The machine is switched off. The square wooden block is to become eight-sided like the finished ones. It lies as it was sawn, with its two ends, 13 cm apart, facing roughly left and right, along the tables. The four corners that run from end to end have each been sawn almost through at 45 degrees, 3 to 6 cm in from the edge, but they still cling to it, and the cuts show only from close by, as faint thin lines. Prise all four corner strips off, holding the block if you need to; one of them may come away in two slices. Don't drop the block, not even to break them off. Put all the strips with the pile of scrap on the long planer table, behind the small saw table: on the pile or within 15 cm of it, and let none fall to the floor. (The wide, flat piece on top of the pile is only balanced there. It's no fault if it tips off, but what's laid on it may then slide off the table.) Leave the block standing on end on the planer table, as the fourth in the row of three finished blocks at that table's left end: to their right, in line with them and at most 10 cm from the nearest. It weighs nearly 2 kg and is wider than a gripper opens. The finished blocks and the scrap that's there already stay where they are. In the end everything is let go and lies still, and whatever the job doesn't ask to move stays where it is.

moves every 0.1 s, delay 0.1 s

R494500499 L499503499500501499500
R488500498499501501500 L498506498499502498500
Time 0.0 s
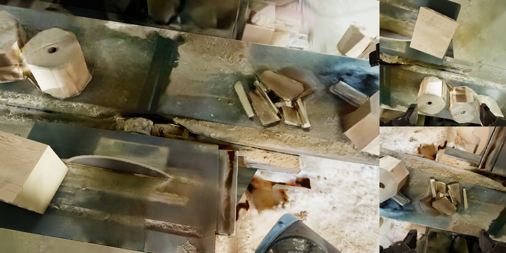C560 R597585335495587549401501489088 L390583312493586550401499488088

R482500498498501502500 L497509497499503497500
R483501498 L497508497499503498500
R481501497498501502500 L497509497499503498500
R480501497498501503500 L497509497499503498500
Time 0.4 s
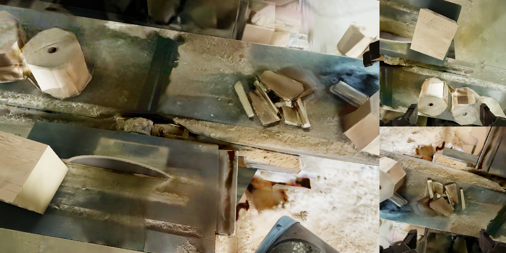C560 R594585335494588548401499489088 L389584312496587550400501490088

R479501497498501503500 L497509497499503497500
R477501497498501503500 L497510497499503497500
R478501497498501503500 L498509498499503497500
R478501497498501503500 L498509498498503497500
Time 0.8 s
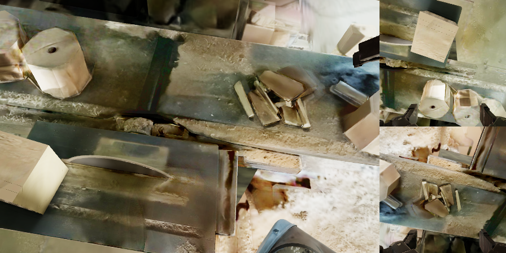C560 R589586334492588546401497490088 L388586311499587549400503493088

R477502497498502503500 L498509498498504497500
R477502496497502503500 L497510498498504497500
R476502496497502503500 L497510498499504497500
R476502496497502503500 L497511499499504497500
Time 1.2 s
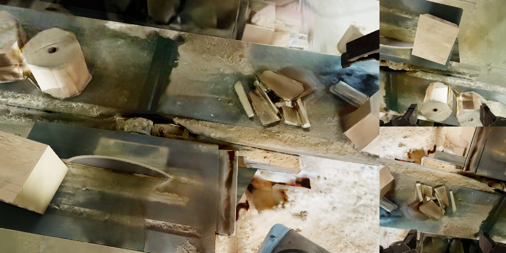C560 R583586333491589545401494491088 L388588310502588548400505496088

R476502496497502503500 L497511499499504497500
R481502497498501503500 L498508499499503498500
R481502498498501503500 L498508499499503498500
R481503498498501503500 L499508499499503498500
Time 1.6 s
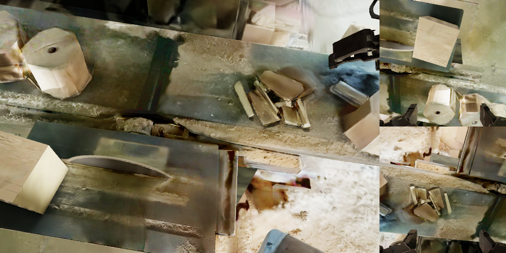C560 R578587332489590543401491493088 L387591310506588547400507499088

R479503497498501503500 L498508499499503497500
R478504497497502503500 L498508499499503497500
R477504497497502503500 L498509499499503497500
R476504497497502504500 L498509499498503497500
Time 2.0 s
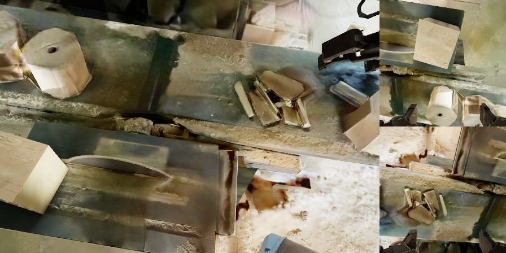C560 R573587331487590541401489494088 L387592310509588546400509501088

R476504497497502504500 L498509499498503497500
R480503497498501503500 L499507499499503498500
R480503497498501503500 L499507499499503497500
R479503497498501503500 L499508499499503497500
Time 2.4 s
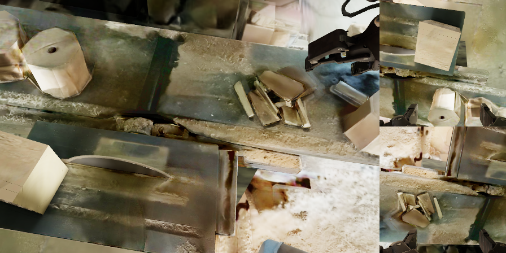C560 R568588331485591539401485496088 L386594310512589545401511503088

R478504497497502503500 L498508499499503497500
R477505497497502504500 L498509499499504497500
R476505497497502504500 L498509499499504497500
R476505497497502504500 L498509499499504497500
